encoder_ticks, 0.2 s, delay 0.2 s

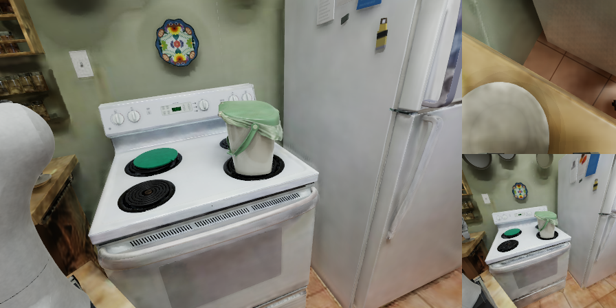R joints 87 42 -11 -105 19 155 112, 170 652 65, 3 17 -99, -8 -98 -17, 40. Camera 33 -436 438, 70 57 -43, 59 -80 -9
3033,2528,1922,857,2265,3810,3325,40

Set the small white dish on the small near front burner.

3026,2539,1929,867,2273,3811,3320,41
